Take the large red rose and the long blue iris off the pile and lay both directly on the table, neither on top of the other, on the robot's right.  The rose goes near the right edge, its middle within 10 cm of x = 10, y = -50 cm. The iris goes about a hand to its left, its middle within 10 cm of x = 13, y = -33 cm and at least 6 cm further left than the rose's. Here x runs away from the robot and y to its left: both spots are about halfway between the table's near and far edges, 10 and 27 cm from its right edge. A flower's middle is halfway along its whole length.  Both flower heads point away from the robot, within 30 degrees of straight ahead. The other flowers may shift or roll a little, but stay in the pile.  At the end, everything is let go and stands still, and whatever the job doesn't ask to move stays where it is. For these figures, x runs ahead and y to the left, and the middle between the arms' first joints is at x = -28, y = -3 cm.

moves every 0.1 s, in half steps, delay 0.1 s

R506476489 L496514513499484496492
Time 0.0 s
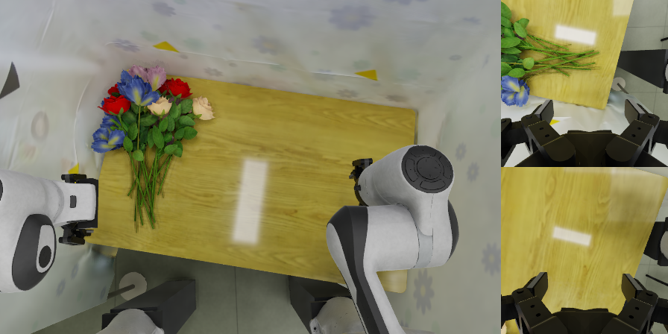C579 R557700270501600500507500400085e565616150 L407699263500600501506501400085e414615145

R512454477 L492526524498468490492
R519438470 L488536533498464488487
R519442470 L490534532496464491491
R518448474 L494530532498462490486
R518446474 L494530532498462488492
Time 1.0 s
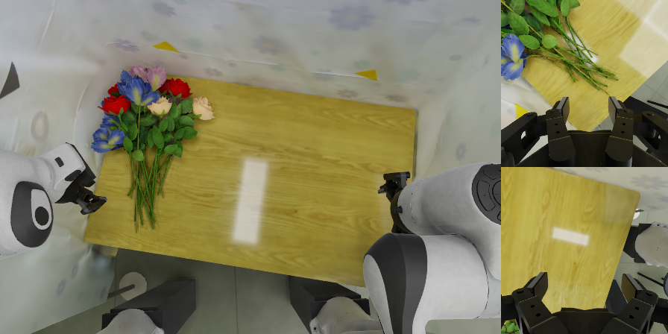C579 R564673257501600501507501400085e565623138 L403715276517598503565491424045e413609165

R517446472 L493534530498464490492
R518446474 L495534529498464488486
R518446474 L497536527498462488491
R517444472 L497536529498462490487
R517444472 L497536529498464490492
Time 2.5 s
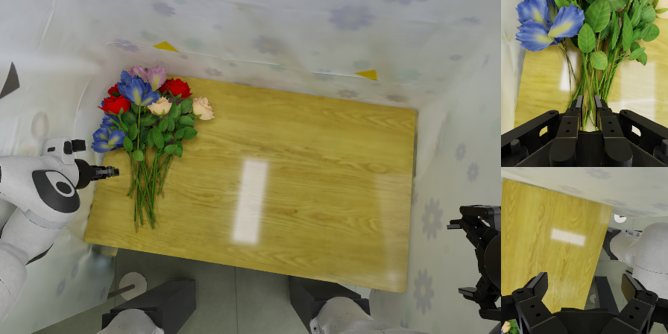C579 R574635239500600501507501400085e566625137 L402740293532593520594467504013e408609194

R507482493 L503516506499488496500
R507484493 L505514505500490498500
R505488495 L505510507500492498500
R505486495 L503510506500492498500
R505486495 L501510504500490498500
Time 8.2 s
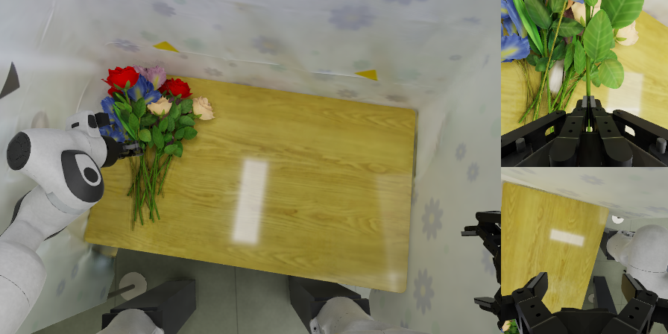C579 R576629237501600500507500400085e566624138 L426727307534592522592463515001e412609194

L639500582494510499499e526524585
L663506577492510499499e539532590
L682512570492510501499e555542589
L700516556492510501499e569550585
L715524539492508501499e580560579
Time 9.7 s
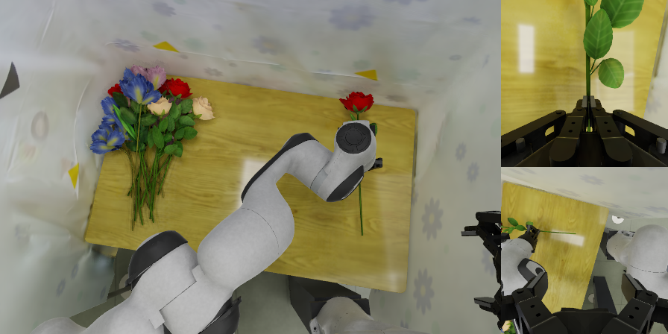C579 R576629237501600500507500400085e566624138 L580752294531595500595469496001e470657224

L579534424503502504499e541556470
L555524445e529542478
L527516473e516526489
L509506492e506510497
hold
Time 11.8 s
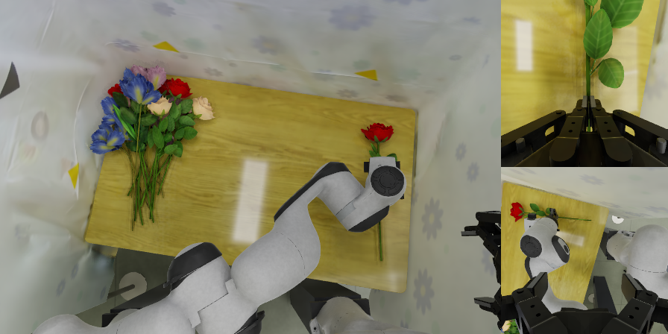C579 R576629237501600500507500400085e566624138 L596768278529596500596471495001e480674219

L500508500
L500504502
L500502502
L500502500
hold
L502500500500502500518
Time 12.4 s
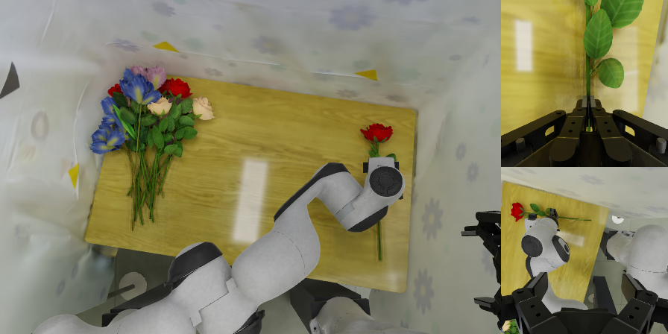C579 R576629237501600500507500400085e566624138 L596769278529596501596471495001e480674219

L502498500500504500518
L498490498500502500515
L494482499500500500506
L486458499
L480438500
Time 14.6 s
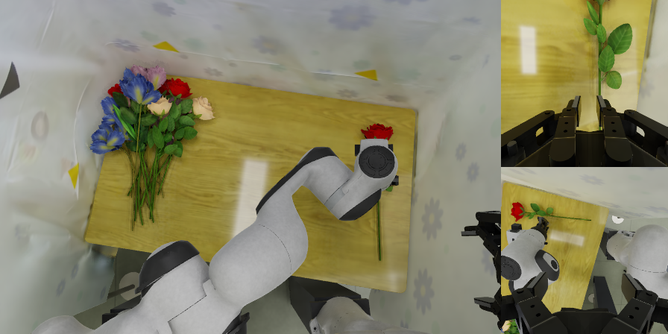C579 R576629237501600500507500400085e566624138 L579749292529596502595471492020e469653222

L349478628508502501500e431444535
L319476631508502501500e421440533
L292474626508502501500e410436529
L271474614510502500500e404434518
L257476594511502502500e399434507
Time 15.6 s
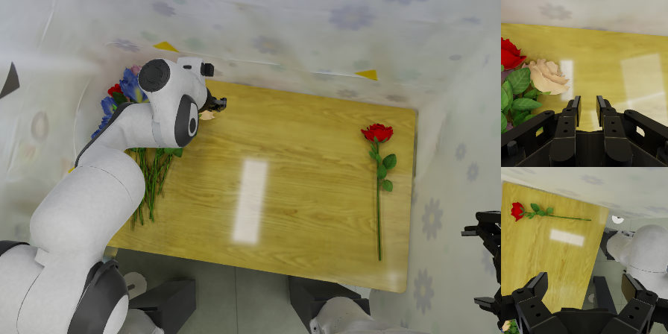C579 R576629237501600500507500400085e566624138 L459738339523596518597479486020e425624226

L306492463507500507500e438462453
L333496454505500505500e450468452
L361498451505502505500e461474456
L394498455505502505500e473480462
L426498465e482486471
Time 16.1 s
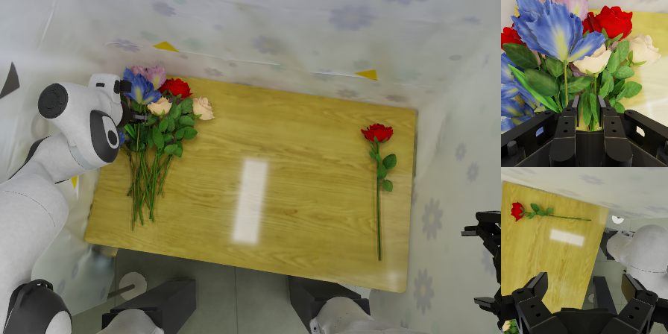C579 R576629237501600500507500400085e566624138 L414736328518596523598486485020e411616216

L464500480e491492483
L491500496e497498494
L504500501
L506500501
L502500502
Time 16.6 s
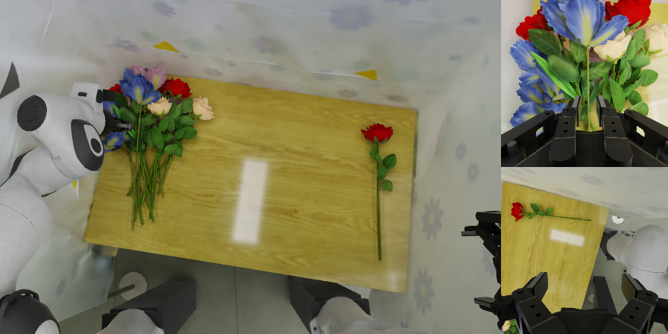C579 R576629237501600500507500400085e566624138 L410736325517596524598486484020e410615214

hold
L505524507502500502495
L508548513502500502495
L508544511
L506532511
L506520511
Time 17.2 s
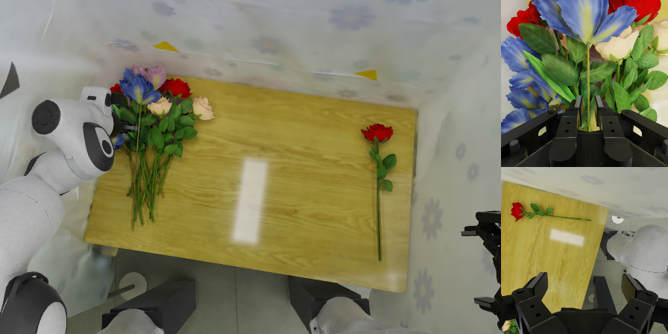C579 R576629237501600500507500400085e566624138 L411744327517595525598487484015e410618219

L507534507
L505530507
L503516507
L503510507
L503516506
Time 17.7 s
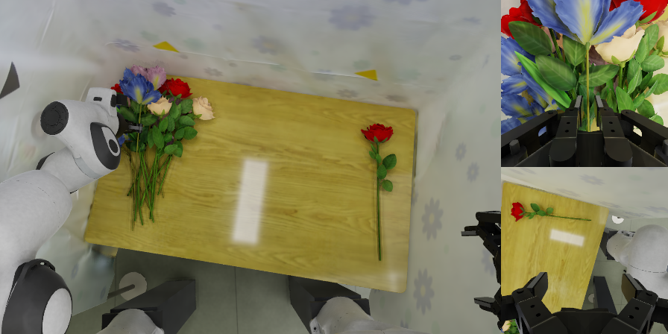C579 R576629237501600500507500400085e566624138 L412750328517595525598487484015e410620223

L503518506
L501510504
L501506504
L501510504
L503510504
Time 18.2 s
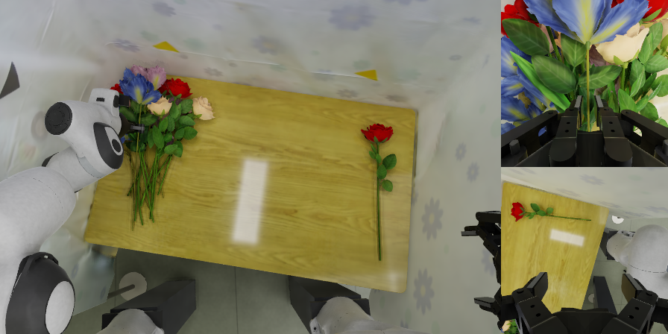C579 R576629237501600500507500400085e566624138 L413753329517596525598487484015e410621225

L501508504
L501502504500500500485
L501504504500500500485
L502504502500500500489
hold
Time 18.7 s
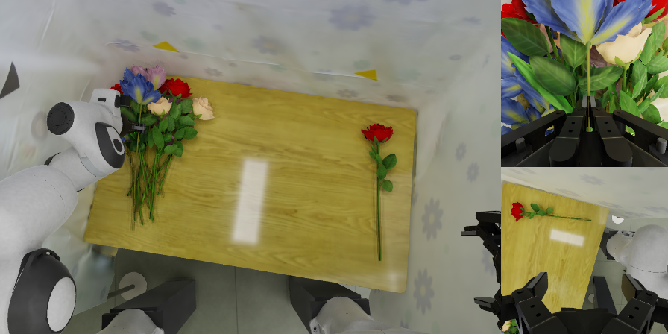C579 R576629237501600500507500400085e566624138 L413754330517595525598487484001e410622225

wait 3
L502484498
L501464496
L502434489
L501418486
L503418481
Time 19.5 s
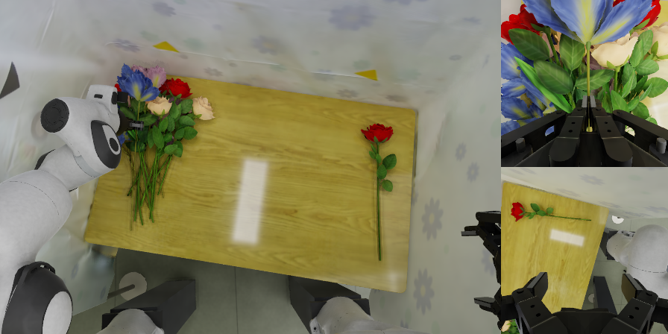C579 R576629237501600500507500400085e566624138 L414745329517595525598487484001e410619221

L506424479
L503460483
L499488492
L496510499
L496504503
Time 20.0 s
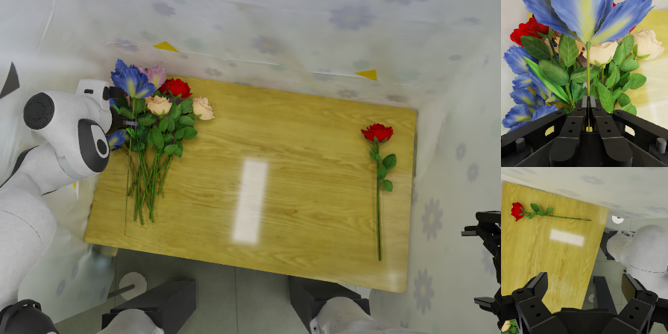C579 R576629237501600500507500400085e566624138 L415733326517595525598487485001e411614211

L498496502
L498496500
hold
hold
hold
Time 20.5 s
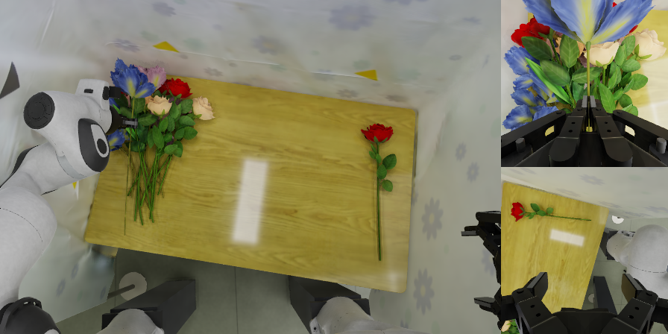C579 R576629237501600500507500400085e566624138 L414733326517595525598487484001e411614212

hold
L509500502e501502504
L533502512498500498499e506506513
L568506528495500497499e515512528
L602512544495500495499e525522544
L629518547493500495499e535530555
L652520543491498498499e545534557
L678522536489498498499e557542556
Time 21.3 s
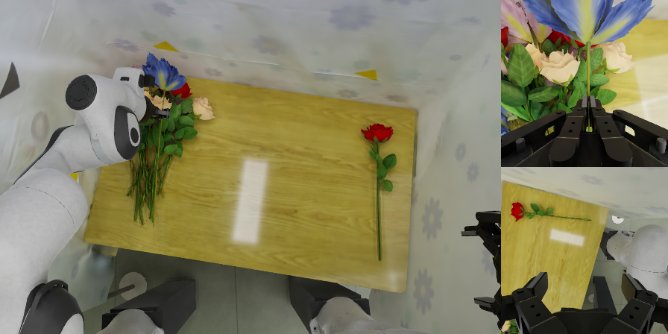C579 R576629237501600500507500400085e566624138 L443736334520596519597483485001e419620221

L696528527487498498499e568550557
L705536511488496500499e577556551
L710538493488496502499e585562541
L715540472490496502499e589564530
L708544457491494504499e591566520
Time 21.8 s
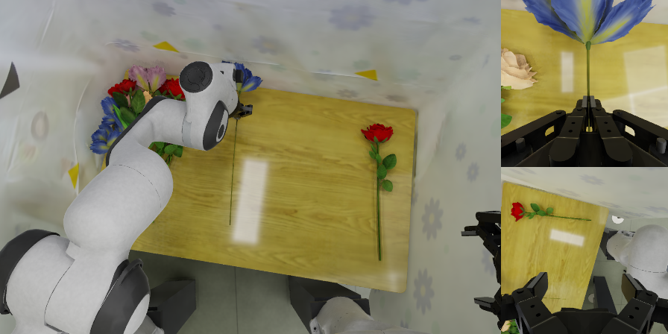C579 R576629237501600500507500400085e566624138 L500745333520598509598481489001e439633231

L693546444493494505499e589568510
L679544432493494505499e584566501
L655540428495494505499e574562492
L628536433497496505499e563554488
L601530442499496504499e551546489
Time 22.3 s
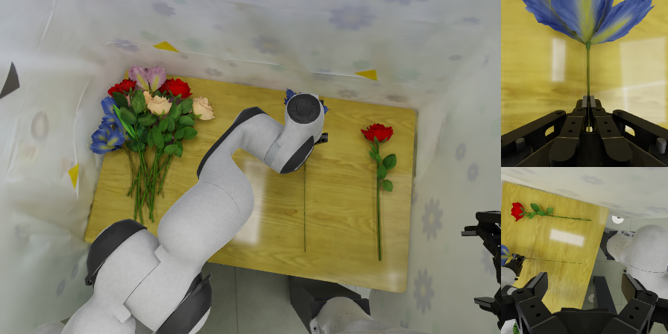C579 R576629237501600500507500400085e566624138 L545756313515599505599485494001e459648231

L571522456e535534489
L538512477e519520494
L511506496e504508501
L497502505
hold
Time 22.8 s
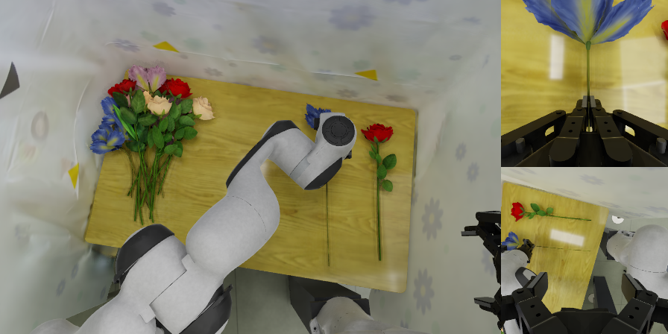C579 R576629237501600500507500400085e566624138 L555759307514599505599487495001e465654229

hold
hold
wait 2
L502520500
L502532500
L502538502
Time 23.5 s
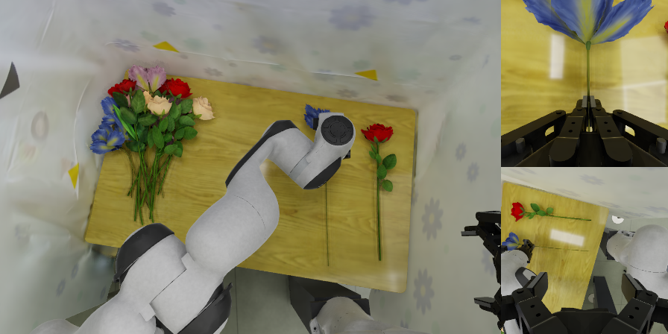C579 R576629237501600500507500400085e566624138 L555761307514599504599487495001e465654229

L503526504
L502514502
L502512502
L502514502
L500516502
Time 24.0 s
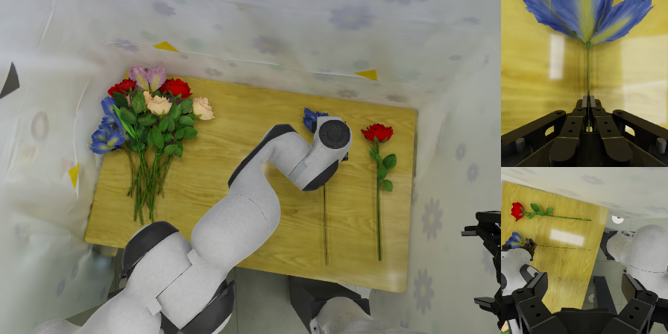C579 R576629237501600500507500400085e566624138 L555768307514599505599487495001e467658230

L500512502
L502510502
L502508502
L502506502
hold
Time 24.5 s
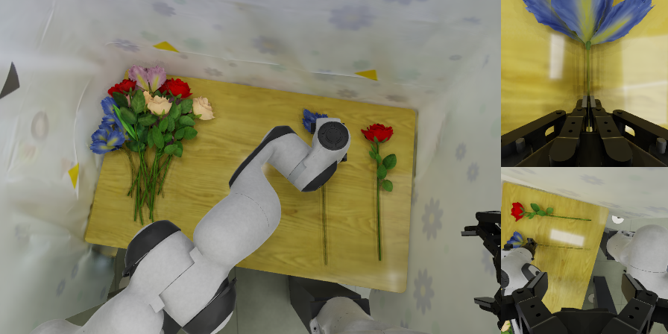C579 R576629237501600500507500400085e566624138 L555770307514599505599487495001e467659231

hold
hold
L500498502498498500522
L500496500498498500522
L500488500498500500519
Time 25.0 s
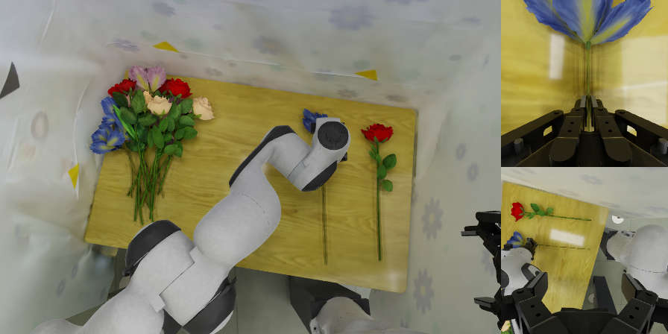C579 R576629237501600500507500400085e566624138 L555770307514599504599487496015e467659230

L498482498500500500509
L493456495500500500527
L487436494500500500527
L482410493498500500540
L480400493498500500540
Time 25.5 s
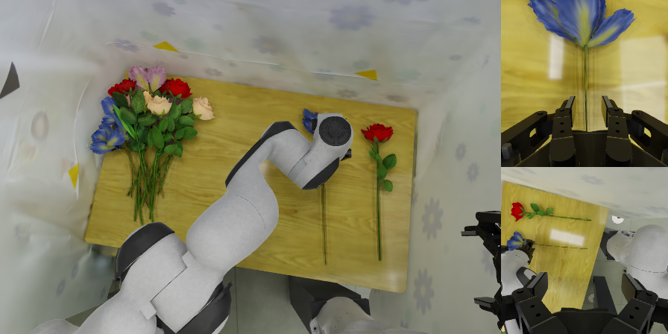C579 R576629237501600500507500400085e566624138 L554757307514599504599486496041e464652228

L480396492498500500540
L482398489500498500534
L488444492500498500525
L493488495498500502515
L498516498498500502506
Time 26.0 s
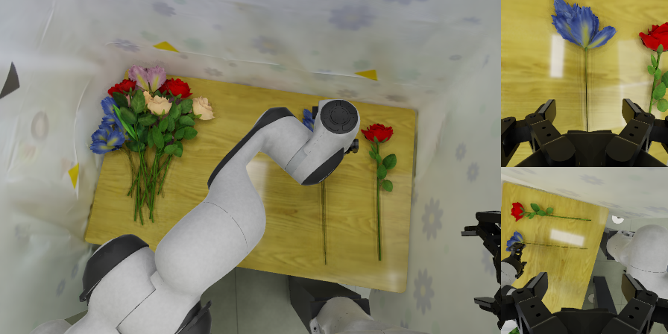C579 R576629237501600500507500400085e566624138 L551737305514599504599486496085e459640224

L502506502
L500494502
hold
hold
hold
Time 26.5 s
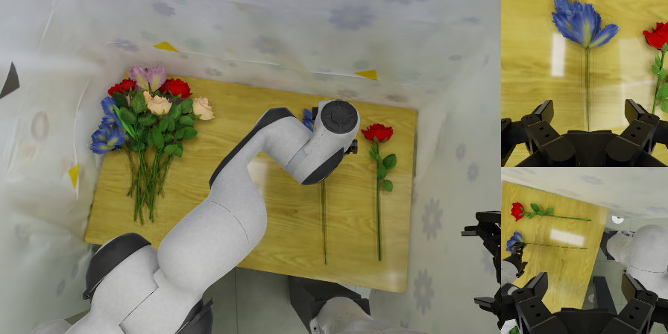C579 R576629237501600500507500400085e566624138 L551738306514599504599487496085e459641225

hold
hold
hold
hold
hold
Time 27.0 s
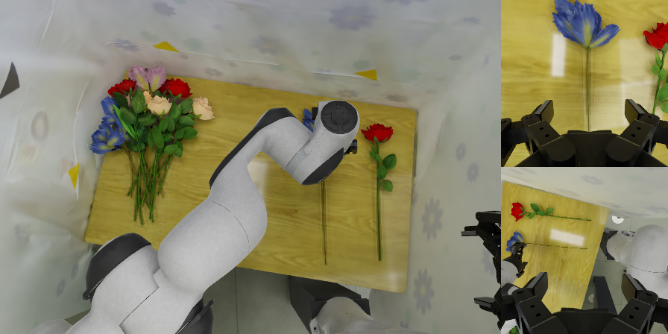C579 R576629237501600500507500400085e566624138 L551738306514599504599487496085e459641225

hold
hold
hold
hold
hold
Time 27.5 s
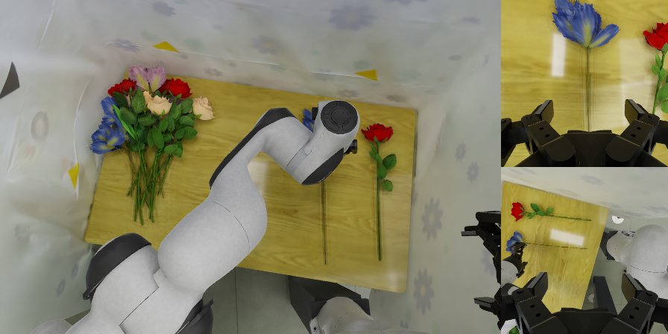C579 R576629237501600500507500400085e566624138 L551738306514599504599487496085e459641225

hold
hold
hold
hold
hold
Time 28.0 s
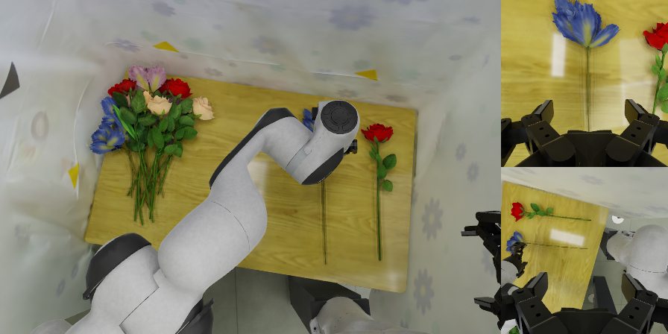C579 R576629237501600500507500400085e566624138 L551738306514599504599487496085e459641225

done
